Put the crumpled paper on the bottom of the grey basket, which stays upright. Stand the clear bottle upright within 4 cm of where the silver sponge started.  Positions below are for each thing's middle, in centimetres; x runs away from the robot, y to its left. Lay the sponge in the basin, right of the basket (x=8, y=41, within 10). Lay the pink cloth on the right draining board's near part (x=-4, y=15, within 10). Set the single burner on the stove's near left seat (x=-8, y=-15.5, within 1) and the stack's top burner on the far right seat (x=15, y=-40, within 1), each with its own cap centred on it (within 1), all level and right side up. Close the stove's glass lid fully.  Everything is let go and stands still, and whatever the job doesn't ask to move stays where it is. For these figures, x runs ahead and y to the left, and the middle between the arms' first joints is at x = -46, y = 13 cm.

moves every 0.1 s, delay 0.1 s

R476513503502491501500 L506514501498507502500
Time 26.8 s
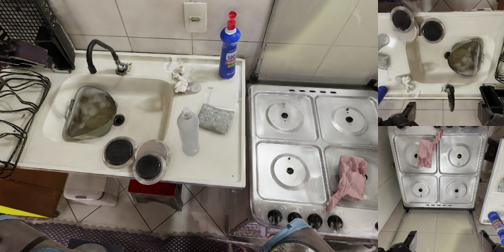C561 R600581314508586551401502511087 L418585335507587549401501513088

R452527506504483503500 L512528502495515504500
R429540509506474504500 L518542503493522505500
R414548510508469505500 L522551504492526506500
R406552510509466505500 L524556504491528506500
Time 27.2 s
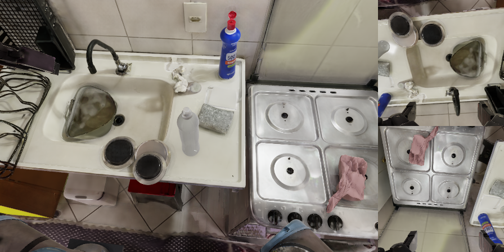C561 R588588316498584554400500496087 L421592336510589545403498525088

R402554510509465506500 L525558504491529507500
R400555510509464506500 L525559504491530507500
R400556510509464506500 L525559504491530507500
R399556509509464506500 L525559504490531507500
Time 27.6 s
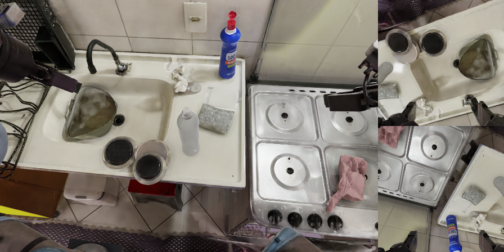C561 R565601319478579557405497468087 L427605337515592535413496548088

R399556509509464506500 L525559504490531507500
R399556509509464506500 L525559504490531507500
R399556508509464506500 L525559504490531507500
R398556508509464506500 L525559504491531507500
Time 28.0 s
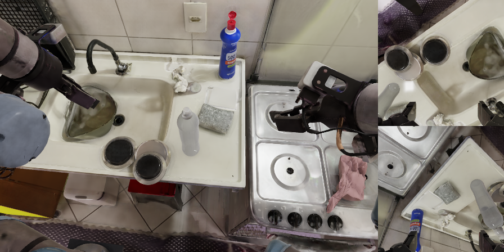C561 R541614322457574553420496441087 L433619338516596523428495569088

R398557507509464506500 L526559503491530507500
R398557507509464506500 L526559503491530507500
R398557506509464506500 L526559503490530507500
R423544504507472504500 L519545502492523506500
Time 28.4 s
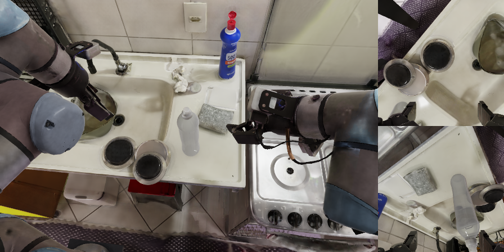C561 R517627325440567542441498419087 L439633339515598512448498585088

R447530501504481503500 L513531502495516504500
R469518499502489502500 L507518501497509502500
R484509499501495501500 L504510500499505501500
R492504499 L502505500
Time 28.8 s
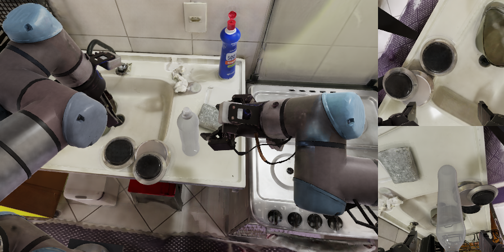C561 R504634325432565535454499411087 L442640339513599506459500591088

R497502500 L501503500
hold
hold
hold
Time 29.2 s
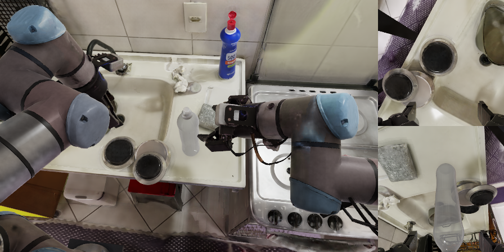C561 R503635325431564534455500411087 L442641339513599506461500592088

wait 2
R490508504
R480518509
R470527513
R463533515
R459536517
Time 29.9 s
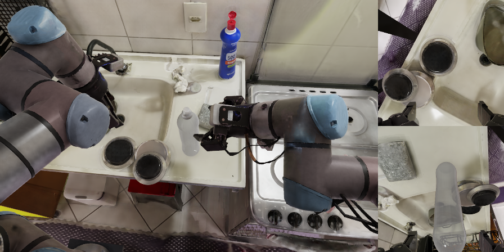C561 R499639327432564534455499411087 L442641339513599506461500592088

R457536518
R466528514500500500460
R476519509500500500460
R486511505500500500460
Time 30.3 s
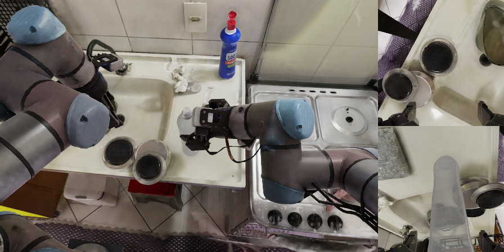C561 R490647331432564534455499411087 L442641339513599506460500592088

R493506503
R497503502501499500460
R498501501501499500460
R499501500500500500460
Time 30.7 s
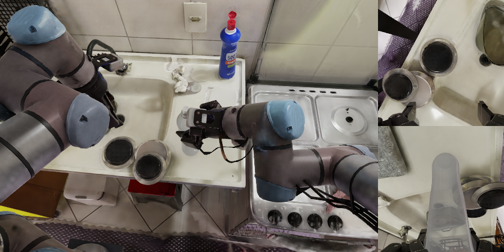C561 R488648332431564534455500411061 L442641339513599506460500592088

R500501500500500499460
hold
hold
hold
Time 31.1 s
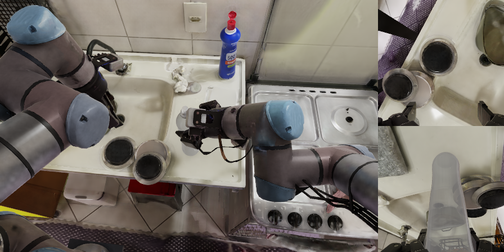C561 R488648332431564535455500411061 L442641339513599506460500592088

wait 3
R501487500
R501472500
R500458500
R500446500
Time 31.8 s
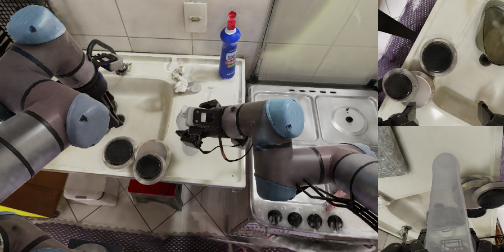C561 R488645332432565534455500411060 L442641339513599506460500592088

R500456500
R500468499
R500481499
R500489499
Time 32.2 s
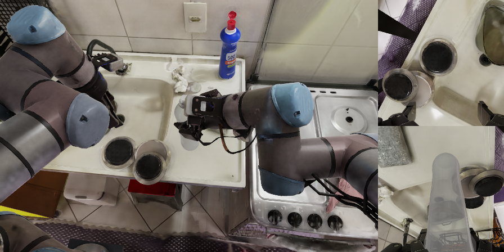C561 R488636332432565534455500411060 L442641339513599506460500592088

R500494500
R500496500
R500497500
hold
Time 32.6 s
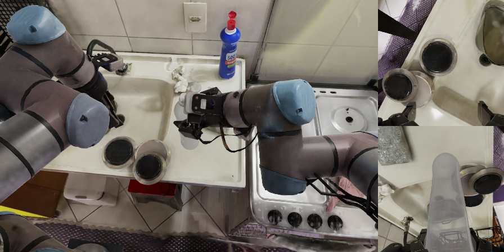C561 R488634332432565534455500411060 L442641339513599506460500592088

hold
hold
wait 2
R525501505500502500490
R550501510500505500490
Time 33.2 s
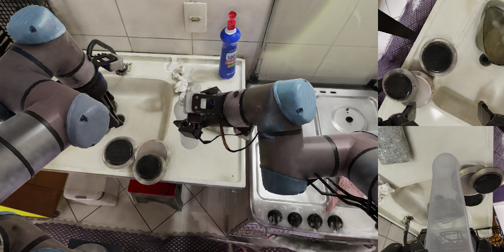C561 R488634332432565535455500411060 L442641339513599506460500592088

R574501513500507500490
R589501516500509500490
R597501517500510501490 L522507508500510496500
R601501517500510501490 L544514516500521491500
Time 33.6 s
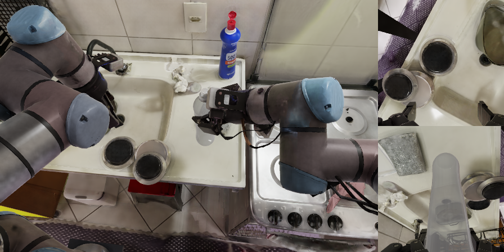C561 R506634336434565539450501414060 L442641339513599506461500592088

R602501517500511501490 L565520524500531487500
R603501517499511500490 L579524529501537484500
R578501512499508500490 L587528532501540483500
R553501508499506500490 L591530533502542482500
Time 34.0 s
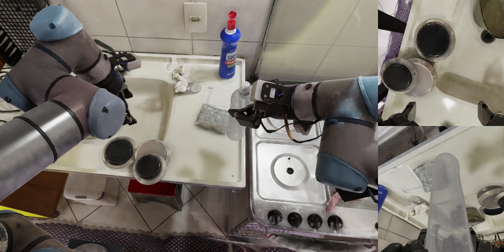C561 R530634340438564544442500418060 L458646345524597501485503599088

R531499504500503500490 L594536533502539484500
R515499502 L596541533502536485500
R507500501 L595549530501527489500
R503500500 L594556527501520492500
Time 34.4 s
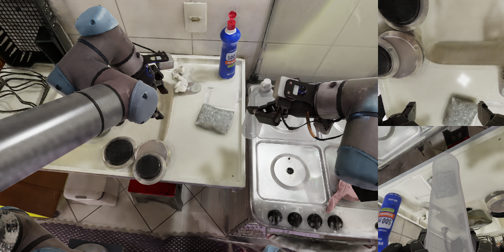C561 R538634341439564546440500420060 L480655353536593492517501598088

L592563524500512495500
L590567521500507497500
L569553515500504498500
L547537510
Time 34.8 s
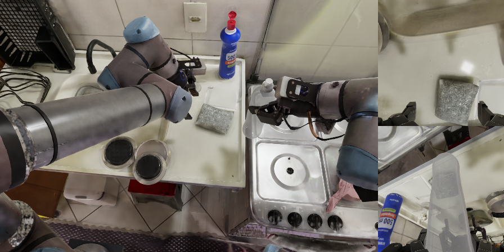C561 R538634341439564546440500420060 L501670359539592489527500596088

L527522505
L514511502
L507505501
L504502500
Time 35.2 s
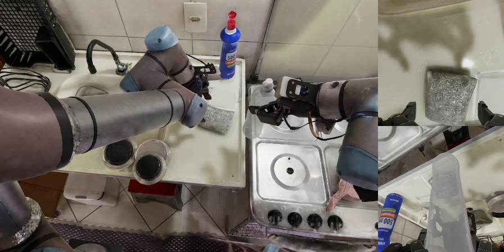C561 R538634341439564546440500420060 L508675360539591488528500596088

hold
hold
hold
hold
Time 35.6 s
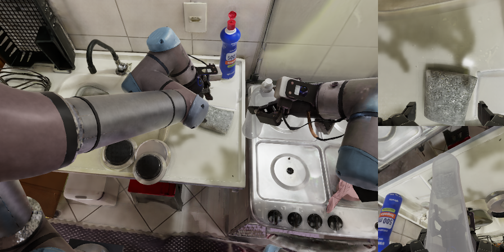C561 R538634341439564546440500420060 L509675360539591488528500596088

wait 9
L507508499500503500500
L514516498500506500500
L516525498500506500500
L517532498500506500500
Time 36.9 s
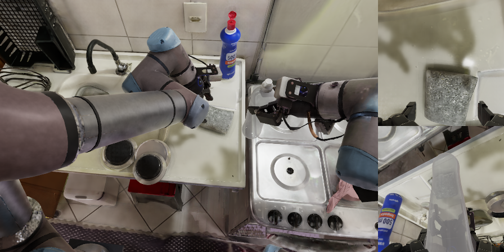C561 R538634341439564546440500420060 L510677360539591487531500595088

L513537498500504500500
L510540498
L506531499500501500460
L504522498500501500460
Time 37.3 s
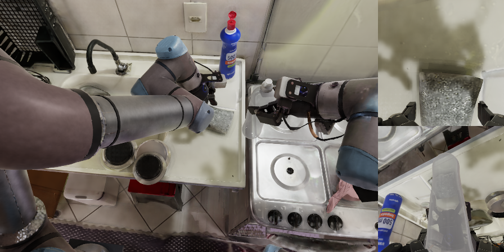C561 R538634341439564546440500420060 L513685359538591486533500594088

L502514498500500500460
L502507499
L501505499500500500460
L501503499500500500460
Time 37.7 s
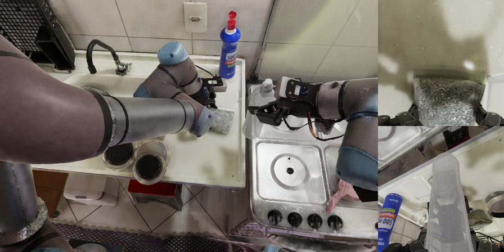C561 R538634341439564546440500420060 L513688359539591487533500594077

L501503499500500500460
L501502499
L500502499
L500502499
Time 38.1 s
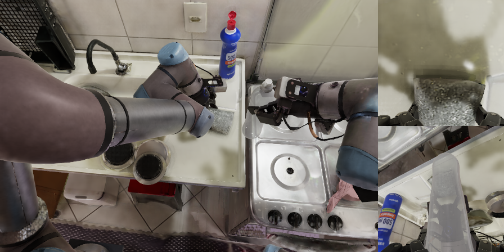C561 R538634341439564546440500420060 L513688359539591487533499594077

L500502499
L500484499
L500467499
L500450499
L501435501
L501446501
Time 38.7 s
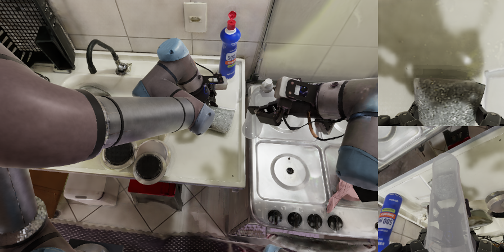C561 R538634341439564546440500420060 L513681359538591486533500594077

L500461500
L500476500
L500486500
L500492500
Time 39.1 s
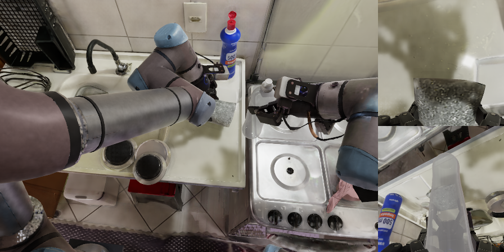C561 R538634341439564546440500420060 L513673359538591486533500594077

L501495501
L501496501
L501498501
hold
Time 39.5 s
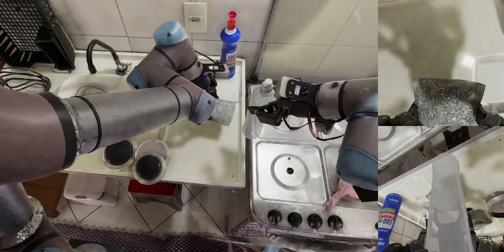C561 R538634341439564546440500420060 L513671359539591487533500594077

hold
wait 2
L483501504500490500490
L467500508499479500490
L451499511499469500490
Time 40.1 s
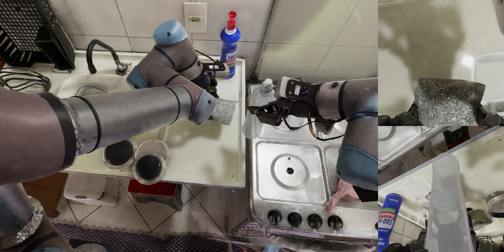C561 R538634341439564546440500420060 L512671359539591488530500595077

L440498514499462500490
L435497515500458500490
L432497515500456500490
R491500510500502500490 L431497515500455500490
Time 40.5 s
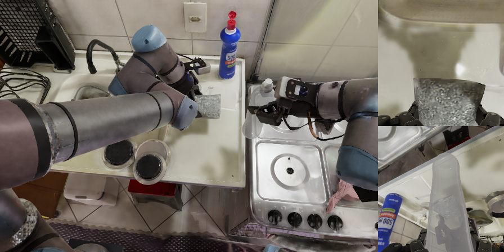C561 R538634341439564546440500420060 L498671363541591500499500600077

R481500520500504500490 L430497516500455500490
R471500530500506500490 L430497516500455500490
R464500537500508500490 L430497516500455500490
R460501541500509500490 L430498516500455500490
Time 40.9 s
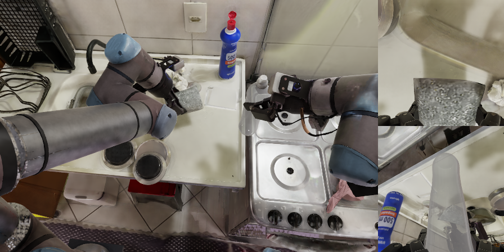C561 R533634346440565548438500422060 L482670367538591515462500593077

R457502542500509500490 L430498515500455500490
R457505543500509500490 L429504516500455500490
R457507542500509500490 L428509517500455500490
R462514538500508500490 L434531520500460500490
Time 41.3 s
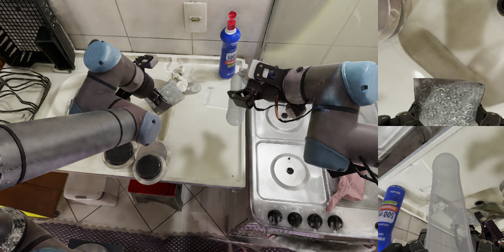C561 R524635356444565552432500427060 L465670371529591528431500572077

R467519533500507501490 L440551522500465500490
R475525525500505501490 L455573523500475500490
R481529518500504500490 L467589522500484500490
R488530511 L478594519500491500490
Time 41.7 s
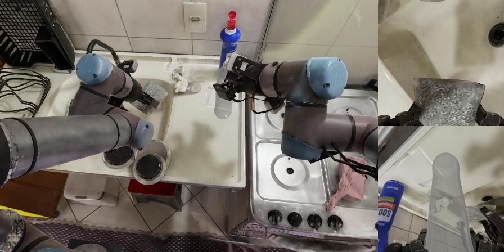C561 R516639364447564555428500431060 L452682377521591535414500551077

R493530507 L485594516500496500490
R496526504 L491584511
R498522501 L494573507
R499516500500500500527 L497551503500500500514
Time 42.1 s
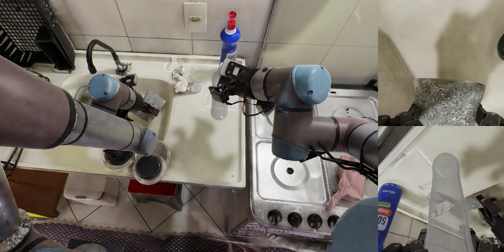C561 R514646365448564556427500431060 L449703381520591536412500548077

R499510499500500500527 L498533501500500500511
R500506499500500500527 L498519500499500500511
R500504499500500500527 L498510499499500500511
R500503499500500500525 L498506499499500500510
